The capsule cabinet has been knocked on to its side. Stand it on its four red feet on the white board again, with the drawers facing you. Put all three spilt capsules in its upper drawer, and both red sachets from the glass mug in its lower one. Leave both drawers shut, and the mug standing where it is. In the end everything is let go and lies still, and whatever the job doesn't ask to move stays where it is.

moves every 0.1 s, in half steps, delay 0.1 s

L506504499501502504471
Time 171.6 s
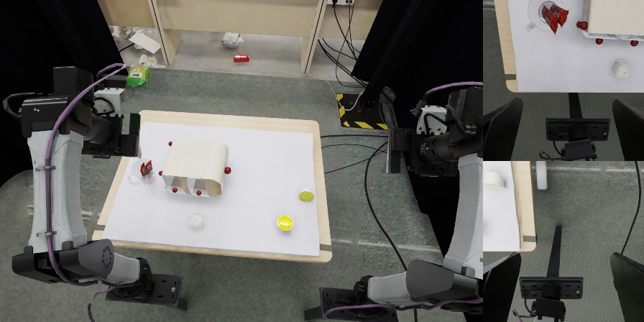C558 R600644336502589545600501494087 L422643346504588548600499494087

L512510497501504506471
L527522494506510515482
L539524489512514524500
L550526486520516532500
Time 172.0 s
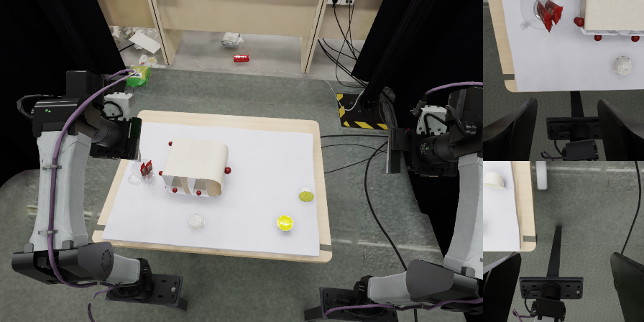C558 R600644336502589545600501494087 L426648345504589544599502488058

L549526491525516537500
L531516499523508530500
L528518506524506531500
L530522507526506533500
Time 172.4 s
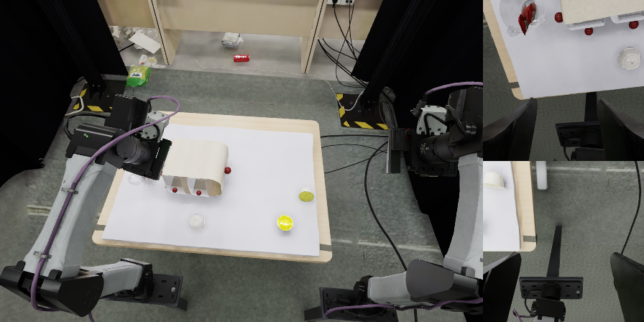C558 R600644336502589545600501494087 L436655341498587549595518473058

L530520503523506530500
L531518503526506531500
L534518504530506532500
L529514501525504527500
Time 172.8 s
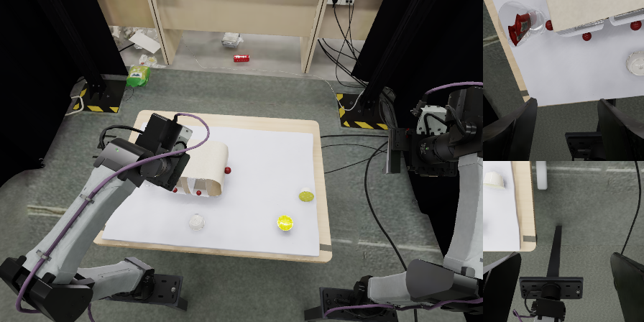C558 R600644336502589545600501494087 L444661340490583554587534465058

L533516503525506529500
L534518504528506531500
L530520503525506527500
L535528502524508531500
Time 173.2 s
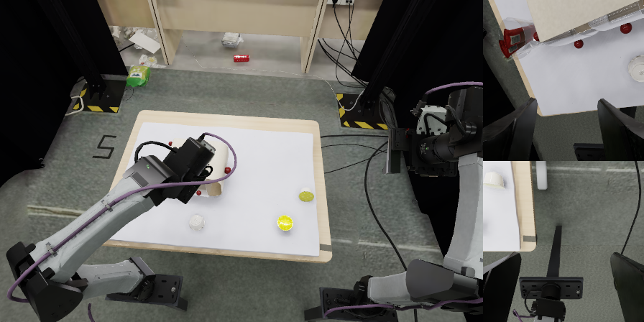C558 R600644336502589545600501494087 L453667338485577562576549458058

L538528506524508533500
L534524504521506530500
L540528503523508530500
L541528501526510531500
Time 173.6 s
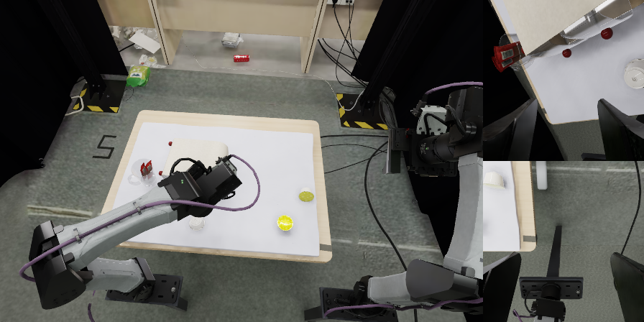C558 R600644336502589545600501494087 L461673336480571568564562454058

L533522503523508530500
L539526501524512531500
L542526503524512533500
L533522503523510530500
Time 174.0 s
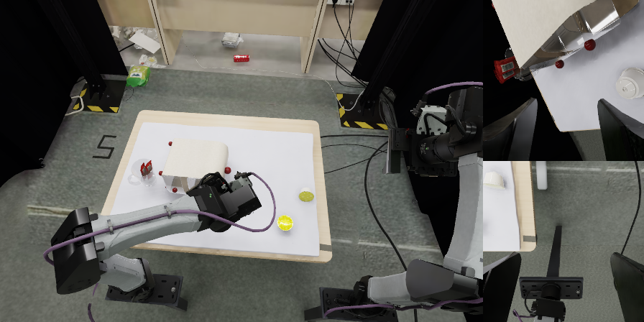C558 R600644336502589545600501494087 L469680335478563574549573453058

L540528503522514532500
L543526509524516533500
L535520510523514530500
L540524522522518534500
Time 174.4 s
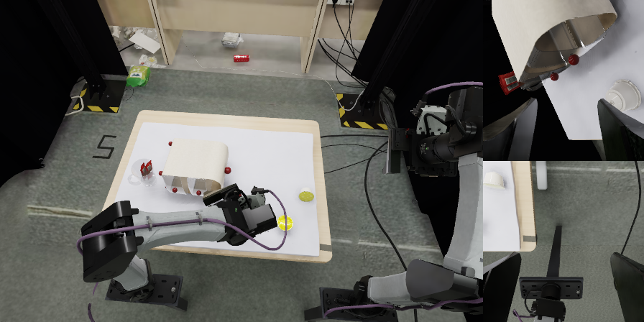C558 R600644336502589545600501494087 L478687334476555580534582454058

L545520533525520535500
L536516533522518534500
L536516541520518534500
L533510552520518532500
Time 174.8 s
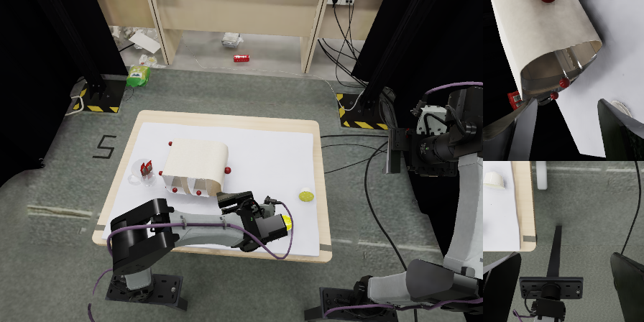C558 R600644336502589545600501494087 L485694337478547585519588456058

L523504546516514527500
L514502550516510525500
L506496554515506521500
L504498554515504521500
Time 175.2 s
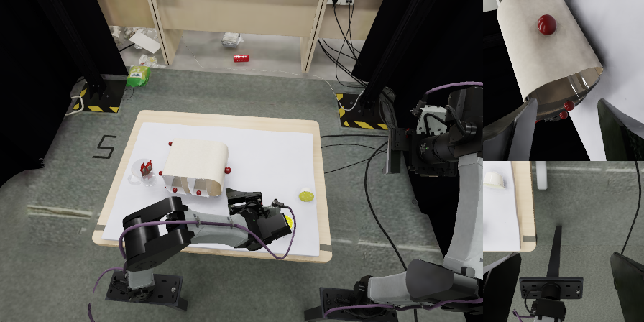C558 R600644336502589545600501494087 L491697343482542589507591459058

L499498539512502518500
L497496533510502516500
L495494530509500514500
L493496530509498514500
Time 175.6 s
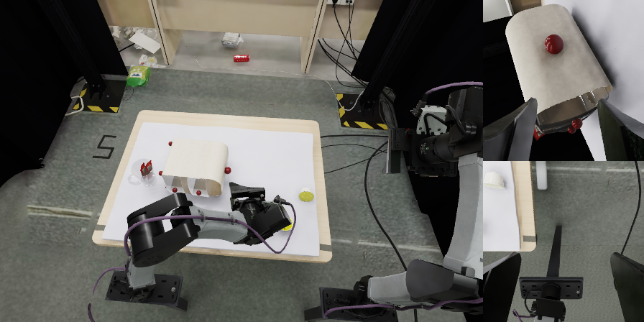C558 R600644336502589545600501494087 L493697349483539591502592461058

L490500527507498515500
L489502523507498515500
L489500523507498513500
L487502524507498513500
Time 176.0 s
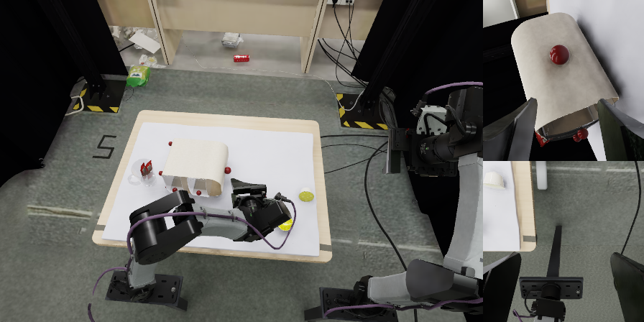C558 R600644336502589545600501494087 L494697352484537592499593462058

L486500520507496513500
L487500513505496511500
L488500509504496509500
L487498507504496509500
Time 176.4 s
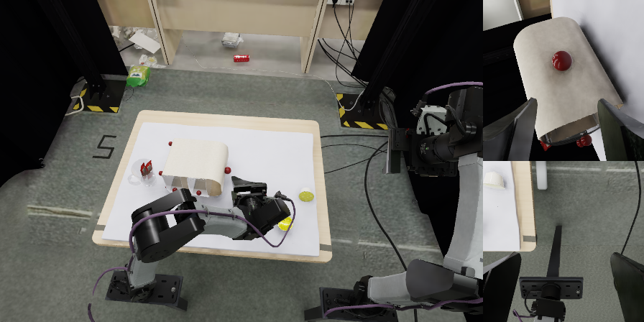C558 R600644336502589545600501494087 L494698354484536592497593463058

L485500507504494507500
L485500506504494507500
L486500503504494507500
L490498502503496505500
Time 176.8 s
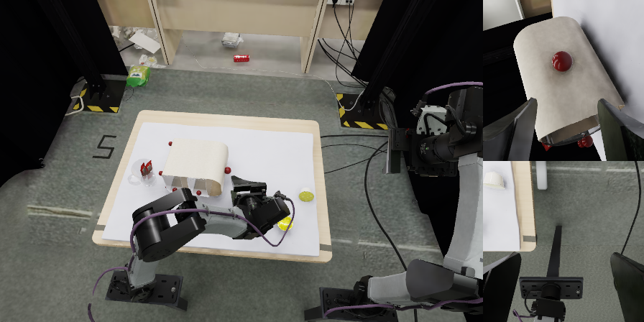C558 R600644336502589545600501494087 L493698355483535592496593464058

L494496501
L496496501
hold
hold
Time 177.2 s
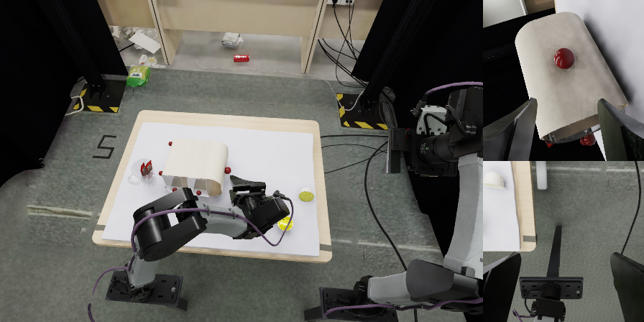C558 R600644336502589545600501494087 L492698355481533592495593465058

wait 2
L499504506
L499506515
L496512534
L495518548
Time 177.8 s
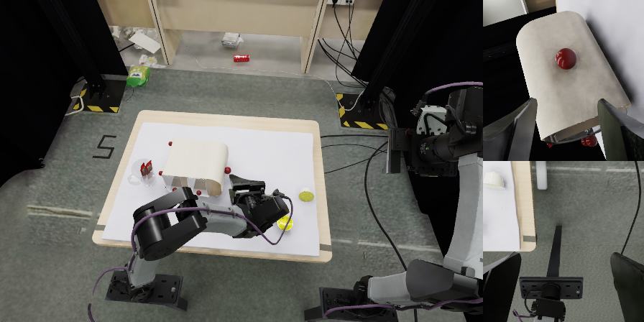C558 R600644336502589545600501494087 L491698356480533592494594465058

L499518539
L505518538497504497500
L510516535497508495500
L510518537497508495500
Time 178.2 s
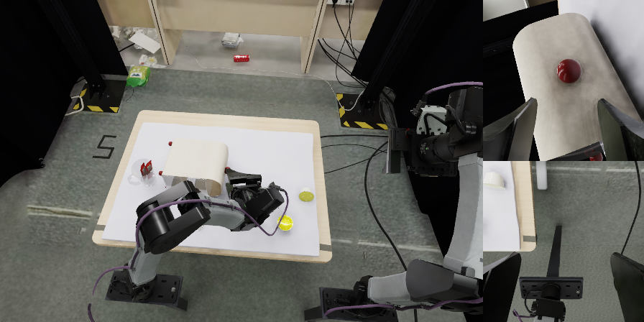C558 R600644336502589545600501494087 L488699363477532592494594466058

L513512528499508494500
L514512524499508494500
L513510520499508494500
L511512522497506495500
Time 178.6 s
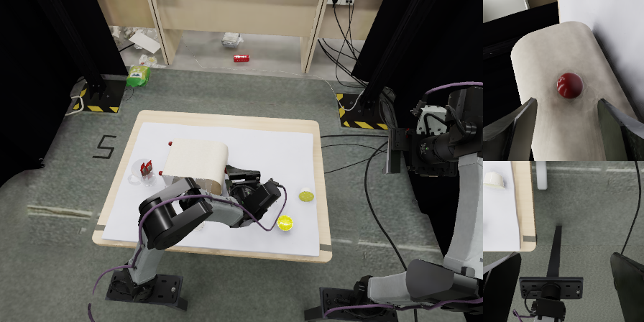C558 R600644336502589545600501494087 L488700367477532592494594466058

L509512522497506495500
L509512521497506495500
L507510521497506497500
L507508523497506497500
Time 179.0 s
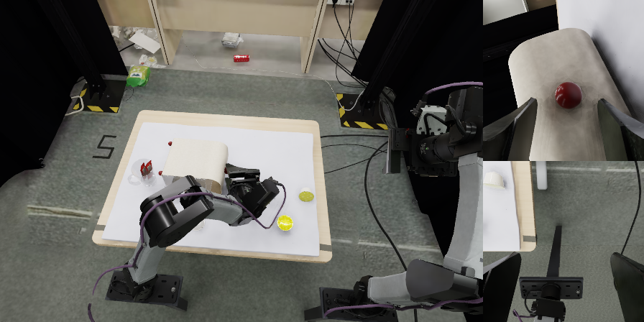C558 R600644336502589545600501494087 L488702369478532592494594466058

L506506519497504497500
L507506515
L507504511
L509502510
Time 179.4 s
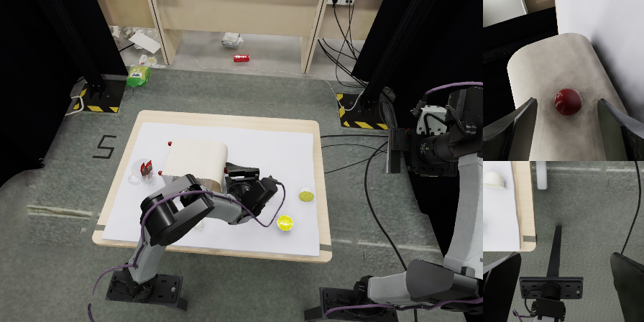C558 R600644336502589545600501494087 L488702371479533592494594465058

L508502508499502496460
L508500508499502496460
L508498508501502496460
L508498506501502496475
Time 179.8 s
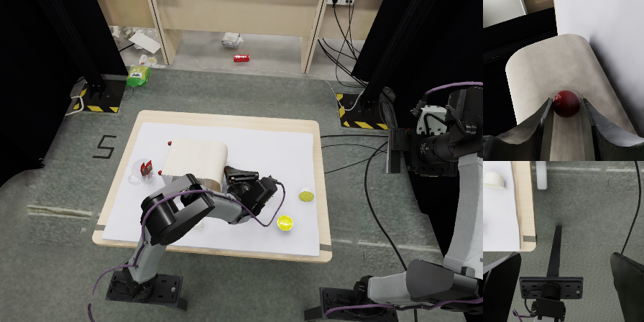C558 R600644336502589545600501494087 L487703371479533592493593465026

L508498506501502496475
L508498506501502496475
L507498504
L509498502
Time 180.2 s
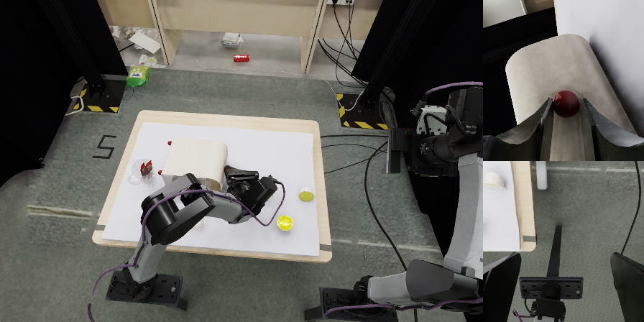C558 R600644336502589545600501494087 L487703371479533592494593465026

L509498502
L507498503
L508498500
L506498501
L506498501
L506500501
L506500501
L506500501
L506498499
L504498499
L504498499
L504498499
L504498499
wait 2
L502490500499500496490
L502482500499500494490
L502458500499500486490
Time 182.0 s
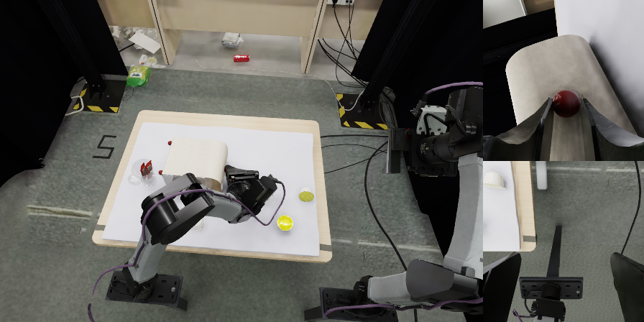C558 R600644336502589545600501494087 L488703372480533592494593465026

L500434498497500478490
L499400496496500466490
L499374496496498456490
L497366495495496454490
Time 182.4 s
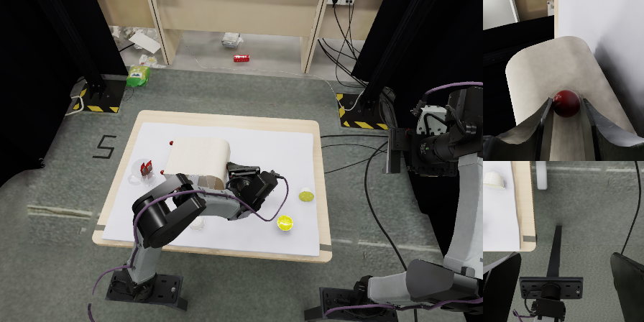C558 R600644336502589545600501494087 L491697372487537592506593463026

L486368493494494458490
L475378491493490463490
L468382493492488467490
L467386499494488466490
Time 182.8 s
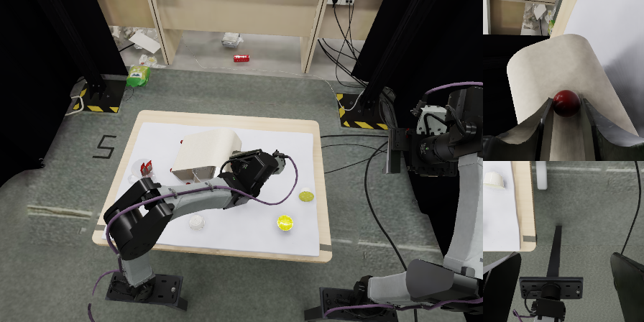C558 R600644336502589545600501494087 L496681373501543590533585459026

L470388503496488464490
L472390511498488464490
L475390516497486462490
L478392521499486459490
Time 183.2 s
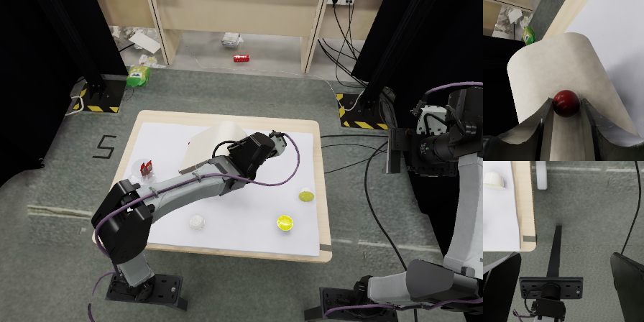C558 R600644336502589545600501494087 L498671376510548587552572454026

L479394525502486456490
L480404529502486454490
L481412531502486454490
L485418534504486454490
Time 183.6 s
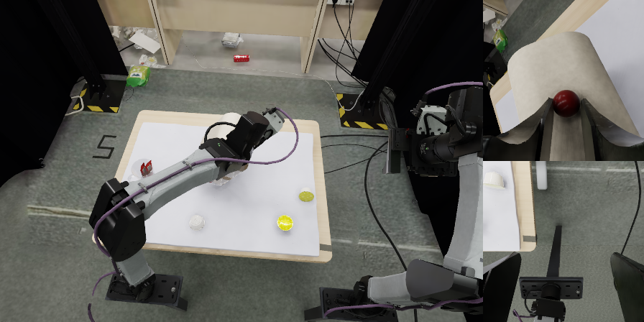C558 R600644336502589545600501494087 L500662380519549585570554453026

L490426535506486455490
L490440527506488466490
L492448528506490466490
L495448530508490463490
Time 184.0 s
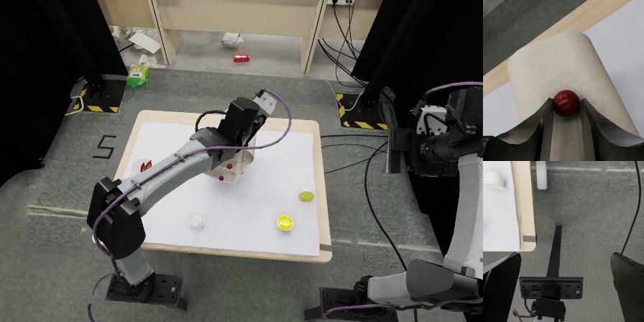C558 R600644336502589545600501494087 L500658384526548584581537454026

L493444532512490462490
L496440534515488458490
L500440535516488453490
L499442531517490459490
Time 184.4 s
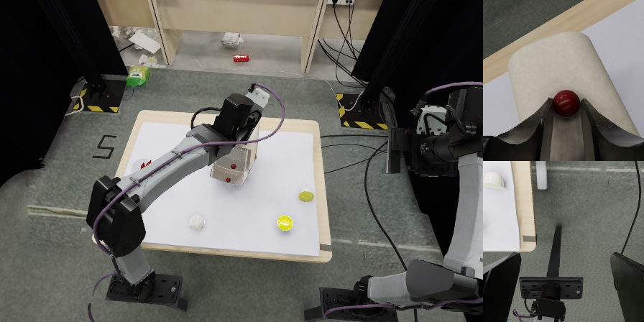C558 R600644336502589545600501494087 L500659386530548582586523455026

L498452527515490460490
L495458522516490461490
L494456520517490465490
L494446518518490469490
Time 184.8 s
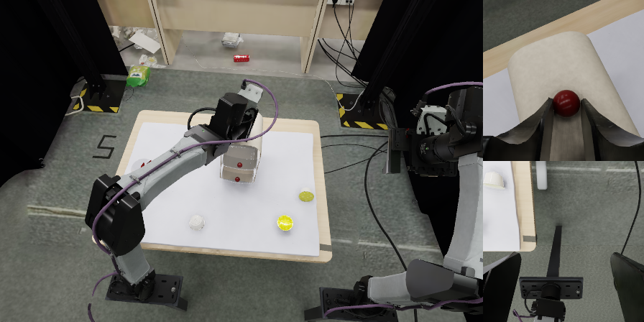C558 R600644336502589545600501494087 L501661388534545582589511457026

L493440516519492475490
L493440512518494479490
L491438512518494481490
L489438513519492483490
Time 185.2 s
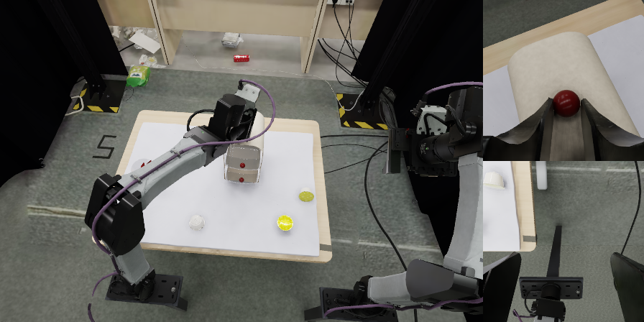C558 R600644336502589545600501494087 L502661389536544582590505457026

L487438513519492485490
L487438513520492487490
L490438509520494487490
L491440506518494490490
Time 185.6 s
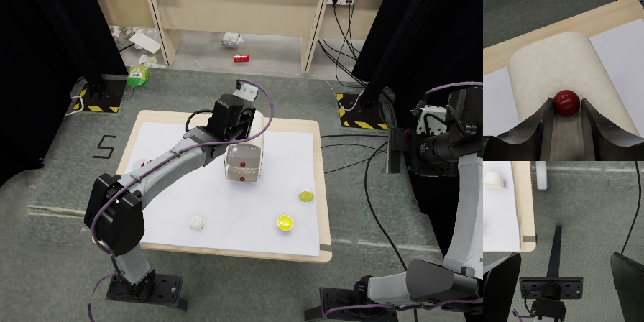C558 R600644336502589545600501494087 L501661390536542583591504458026

L495450505514496491490
L499468504509498494490
L501490504
L500506502
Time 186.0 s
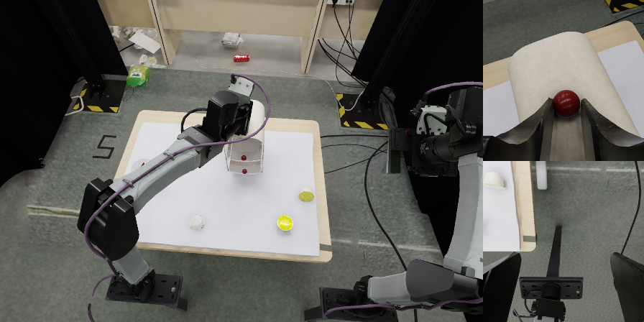C558 R600644336502589545600501494087 L501653390537533587592502460026

L500510502
L500510500
L502510500
L502510500
L502510500
L502512500497500505490
L502516500
L502526500500500510490
L502534500501500512490
L502550500501500512490
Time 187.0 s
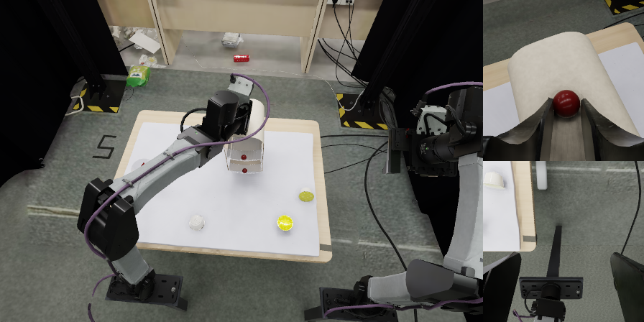C558 R600644336502589545600501494087 L500653390536533587592503461026

L504560499501502512490
L506558501502502510490
L509550502504502507490
L512536506505502505490
